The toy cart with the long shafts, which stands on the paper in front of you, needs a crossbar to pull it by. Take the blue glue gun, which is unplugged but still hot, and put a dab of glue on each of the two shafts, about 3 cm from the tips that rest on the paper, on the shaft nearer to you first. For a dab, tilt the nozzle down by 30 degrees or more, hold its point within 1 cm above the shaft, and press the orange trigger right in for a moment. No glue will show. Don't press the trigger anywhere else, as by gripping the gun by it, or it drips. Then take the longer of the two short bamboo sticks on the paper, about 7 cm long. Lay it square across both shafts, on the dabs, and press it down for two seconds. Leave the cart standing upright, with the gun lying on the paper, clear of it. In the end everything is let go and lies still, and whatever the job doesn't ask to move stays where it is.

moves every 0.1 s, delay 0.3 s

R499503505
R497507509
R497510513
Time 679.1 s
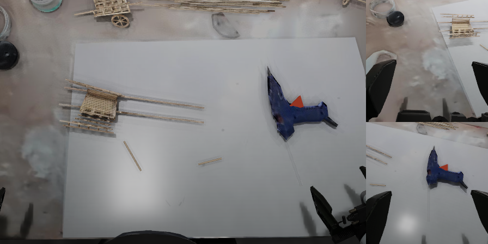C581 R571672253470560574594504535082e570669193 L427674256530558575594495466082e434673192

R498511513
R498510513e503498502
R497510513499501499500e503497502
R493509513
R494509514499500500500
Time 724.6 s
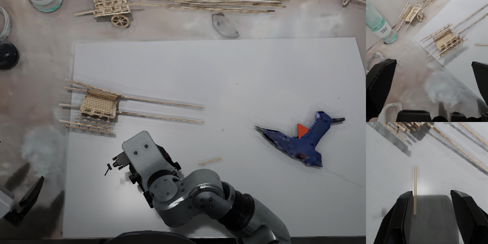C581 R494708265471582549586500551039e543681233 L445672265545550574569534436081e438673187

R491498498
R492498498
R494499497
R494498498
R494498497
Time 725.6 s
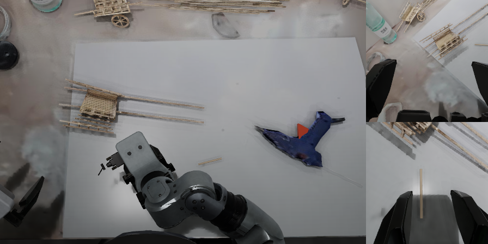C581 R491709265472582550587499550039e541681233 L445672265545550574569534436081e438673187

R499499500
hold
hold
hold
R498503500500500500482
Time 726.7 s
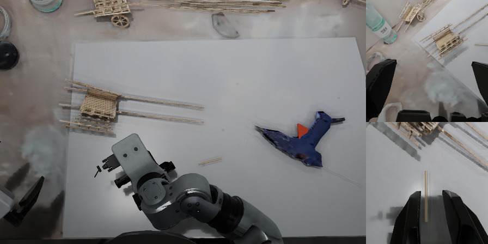C581 R489710265471581551586499550021e540681233 L445672265545550574569534436081e438673187

R499508499
R500507499
R501507499
R501507499
R501507500
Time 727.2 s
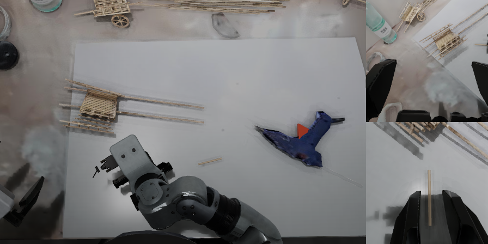C581 R488713265471581551587499550021e540682232 L445672265545550574569534436081e438673187

R501507500
R501507500
R501507499
R502507499
R502507500
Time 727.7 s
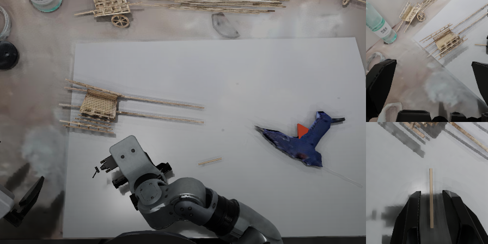C581 R488715265471581551587499550021e540682232 L445672265545550574569534436081e438673187

R502506500
R503506500
R503504500499500499495
R502503500499500499495
R502502499499500499481
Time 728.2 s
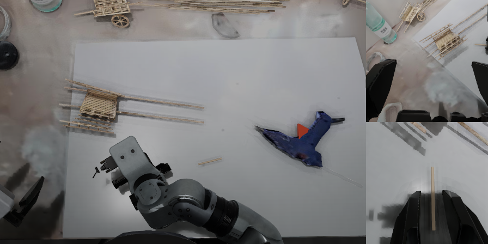C581 R488717265471581551586500550021e540682231 L445672265545550574569534436081e438673187

R501501499499500499483
R501501500500500500495
hold
hold
hold
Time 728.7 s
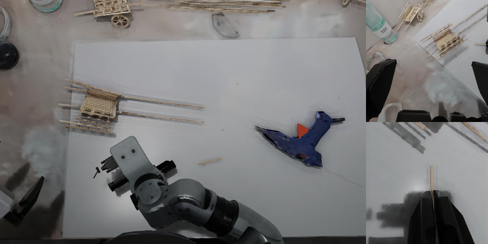C581 R488717265471581551586499550002e541682231 L445672265545550574569534436081e438673187

hold
hold
hold
hold
hold
hold
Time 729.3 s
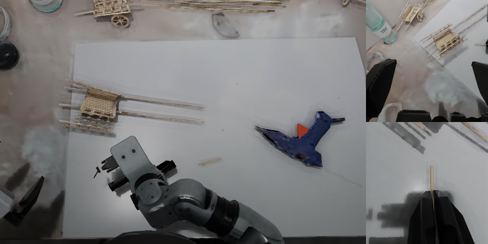C581 R488717265471581551586500550003e541682231 L445672265545550574569534436081e438673187

R504491502500505500499
R507482505499510500499
R511477509499513502499
R512477511499512503499
R513484511499510502499
R511488510499508502499
R509491509499507502499
R507493508499505502499
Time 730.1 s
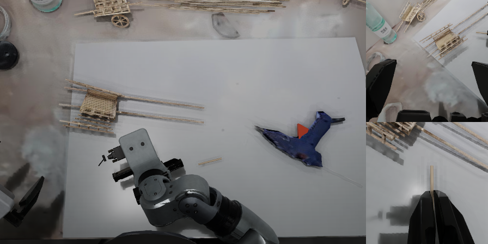C581 R493710269480581555594499535003e540682231 L445672265545550574569534436081e438673187

R508494509499505502499
R508495510500505502499e499501499
R510495510500505502499e499501499
R509496509500504501499
R510497511501505501499
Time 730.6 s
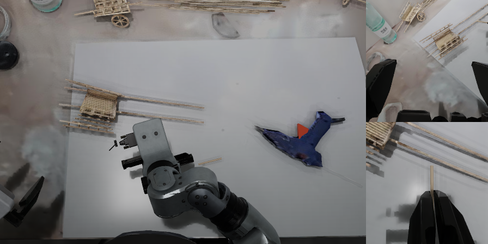C581 R497708272484581556596500526003e540682231 L445672265545550574569534436081e438673187

R510498511500505501499
R511498512500506501499
R509498510500505501499
R508498510500505502499
R509499511500505502499
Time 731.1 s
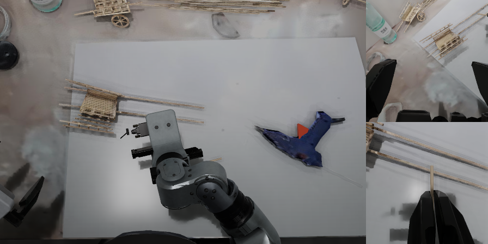C581 R503708276489581557598500518003e541682231 L445672265545550574569534436081e438673187

R509499511501506502499
R508499510501505502499
R505498508501504501499
R505500507500504501499e496501499
R506500508500504501499
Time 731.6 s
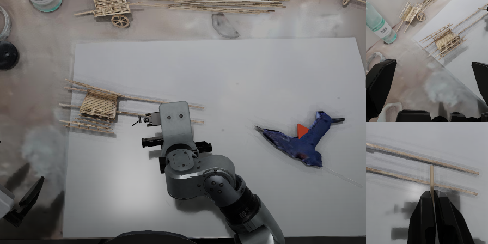C581 R506708279492581558599502511003e542682231 L445672265545550574569534436081e438673187

R506500508500504501499
R506501507500504500499
R506501506501504500499
R504500506501504501499
R503499506501503501499
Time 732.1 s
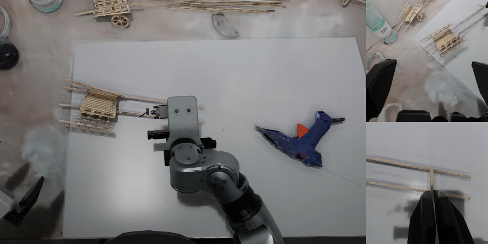C581 R509709282495582558600503505002e542682231 L445672265545550574569534436081e438673187

R503499505
R502499504501503501499
R501499505501503501499
R502500505501504501499
R502501504500504501499
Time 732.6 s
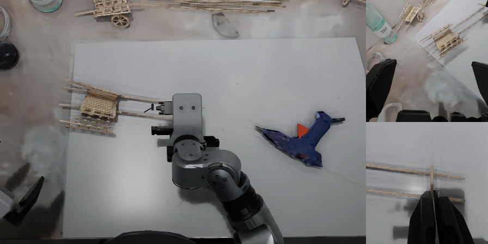C581 R511710283498582558600503500002e542682231 L445672265545550574569534436081e438673187

R501500505501504502499
R501500504500504501499
R501500504500503501499
R502501504500503501499
R502500505501504501499e495501498
